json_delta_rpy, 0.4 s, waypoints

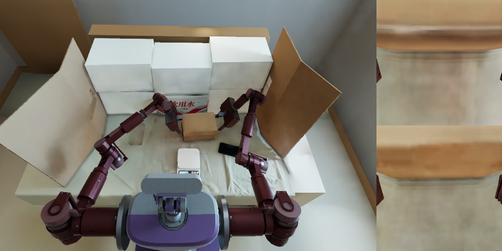R 649 -257 89, -4 45 -89, 100 9 0, 92. L 626 -2 84, 3 -37 -93, -100 -10 1, 92. Camera -154 -27 1245, 56 -3 -83, -1 -100 3

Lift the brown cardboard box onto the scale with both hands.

{"right": {"position": {"x": -1.9, "y": 14.0, "z": -4.0}, "rotation": {"roll": 0.1, "pitch": 0.2, "yaw": 0.6}}, "left": {"position": {"x": 1.9, "y": -10.0, "z": -6.0}, "rotation": {"roll": 0.0, "pitch": 0.1, "yaw": 0.4}}}
